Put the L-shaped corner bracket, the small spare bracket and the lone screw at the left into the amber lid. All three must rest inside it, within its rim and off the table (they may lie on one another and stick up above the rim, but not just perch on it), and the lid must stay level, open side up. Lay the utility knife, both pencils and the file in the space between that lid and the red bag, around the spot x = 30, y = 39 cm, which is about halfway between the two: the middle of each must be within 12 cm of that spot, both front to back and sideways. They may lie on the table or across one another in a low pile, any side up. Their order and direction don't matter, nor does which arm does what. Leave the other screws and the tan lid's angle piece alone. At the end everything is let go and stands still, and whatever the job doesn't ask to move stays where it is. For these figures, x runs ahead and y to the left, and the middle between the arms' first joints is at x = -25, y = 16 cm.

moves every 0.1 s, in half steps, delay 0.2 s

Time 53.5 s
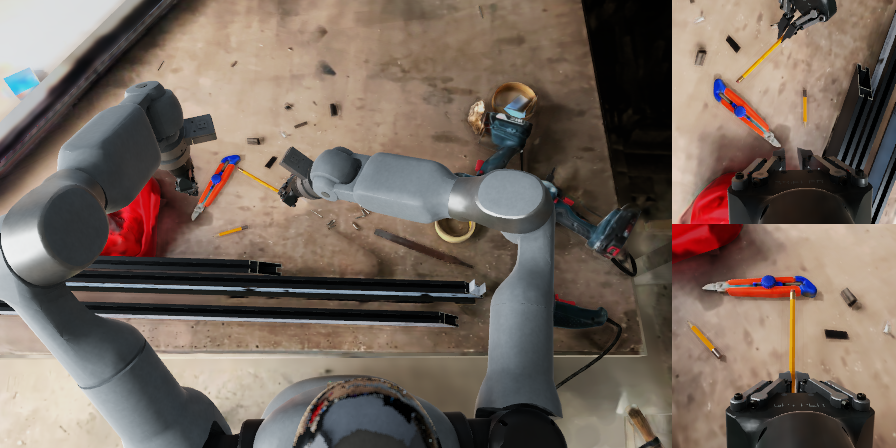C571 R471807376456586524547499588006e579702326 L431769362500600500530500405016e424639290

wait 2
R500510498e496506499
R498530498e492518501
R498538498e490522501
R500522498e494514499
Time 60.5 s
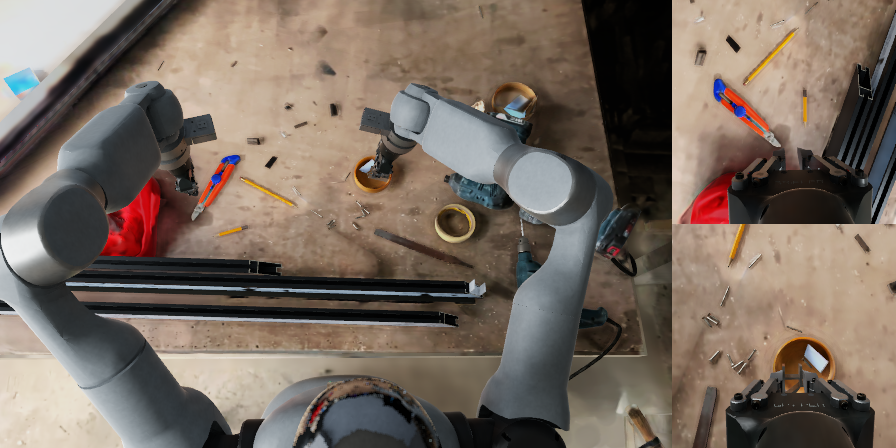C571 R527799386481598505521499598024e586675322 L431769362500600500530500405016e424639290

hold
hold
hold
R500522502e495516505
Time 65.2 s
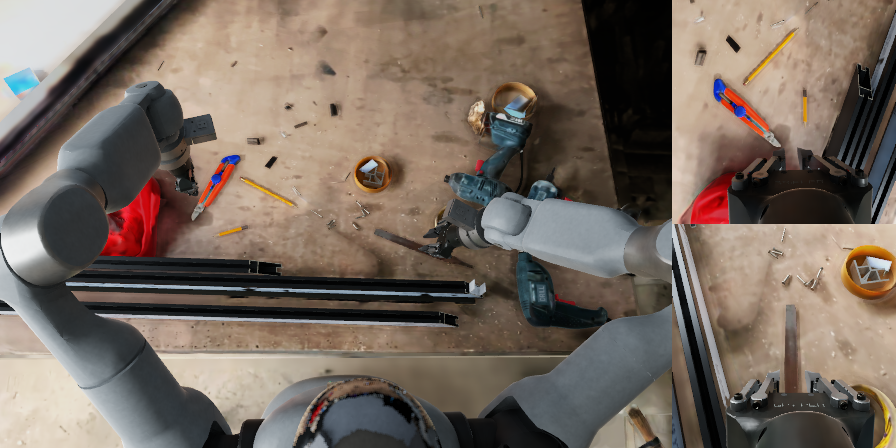C571 R555806344462591516537499593030e628668295 L431769362500600500530500405016e424639290

R501540496e491522519
R500510500
hold
hold
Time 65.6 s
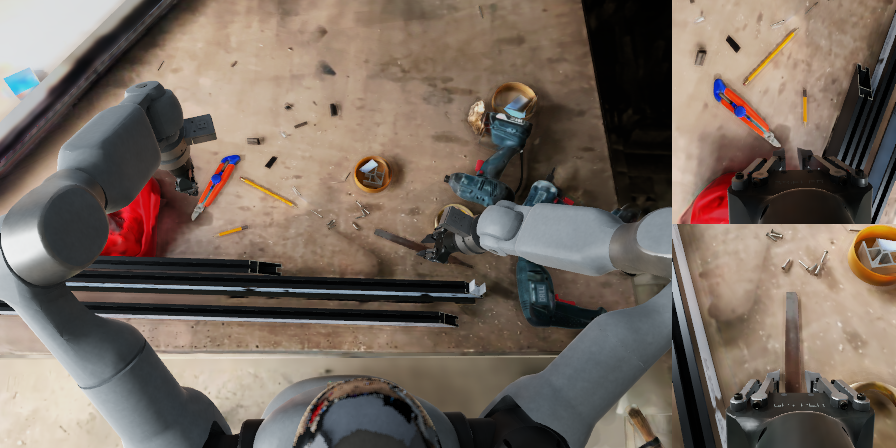C571 R555815344462591515537500593030e626673299 L431769362500600500530500405016e424639290

hold
R500502500500500500470
R500502500500500500470
R500500500500500500481
R500500500500500500481
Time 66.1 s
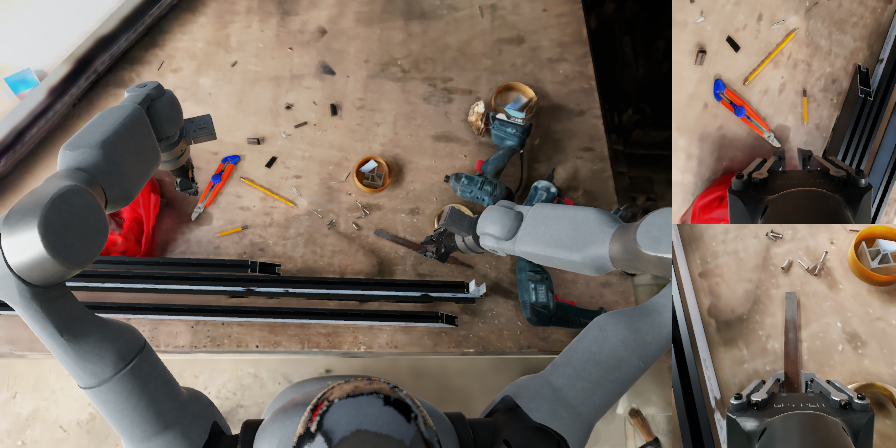C571 R555815344462591516537500593020e626673299 L431769362500600500530500405016e424639290

R500500500500500500481
R492474503
R483446504
R477428507
R477426505
R485456504
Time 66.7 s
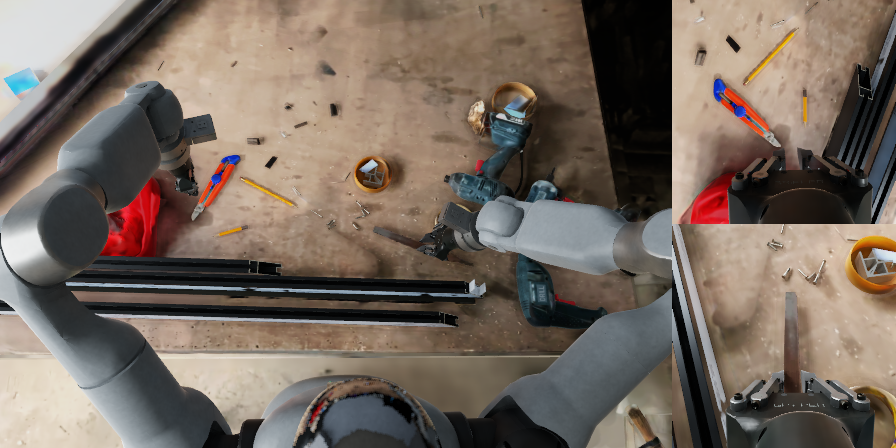C571 R554809344463592515537500593020e626670298 L431769362500600500530500405016e424639290

R492482503
hold
hold
hold
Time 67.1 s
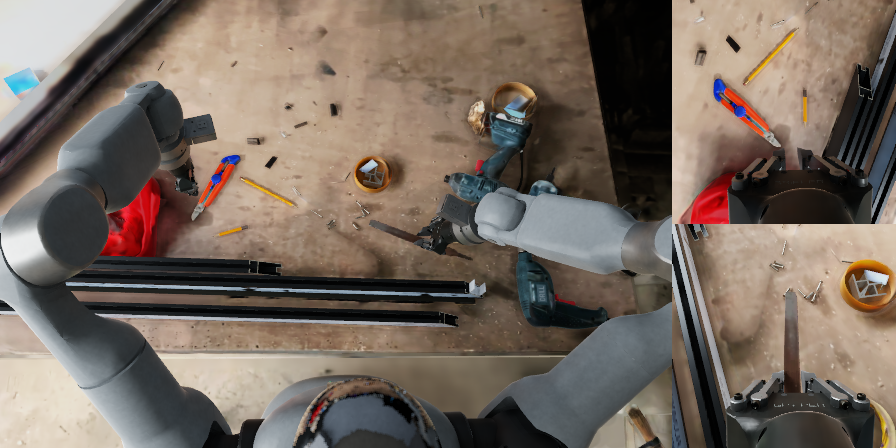C571 R551801345463591516537499593020e626665295 L431769362500600500530500405016e424639290

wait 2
R497500510502500498490e495502505
R481502536506504497490e483506522
R456504571511508495490e464514544
R427506593515510494490e445526563
R395506605519514495490e429540575
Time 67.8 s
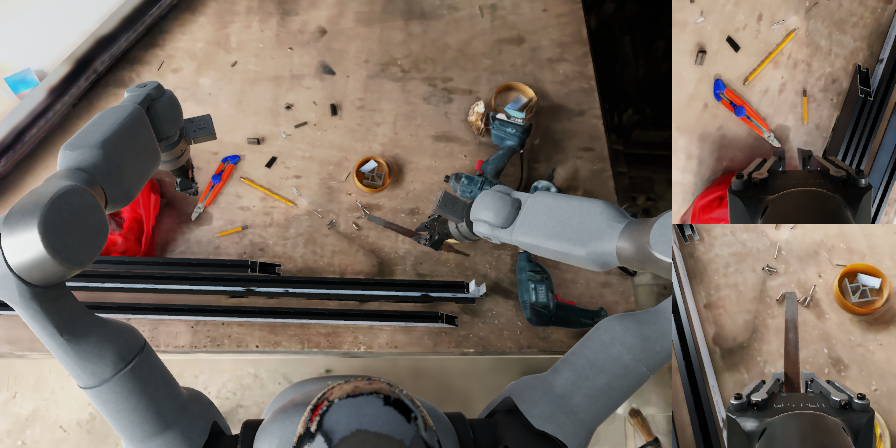C571 R549801350465592519540496592020e624667298 L431769362500600500530500405016e424639290

R362506596516516498490e414554581
R332508576512516502490e402570582
R314512549507516505490e395584574
R302514517501516508490e390596564
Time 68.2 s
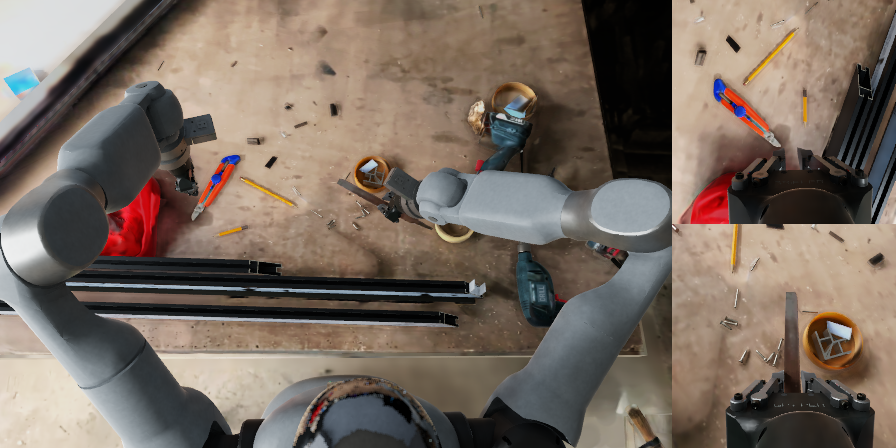C571 R527803370471590534550484585020e609675312 L431769362500600500530500405016e424639290

R304512485493516509490e392600550
R316510461487516508490e396600534
R336508445485514508490e407592520
R367504441485510508490e422578510
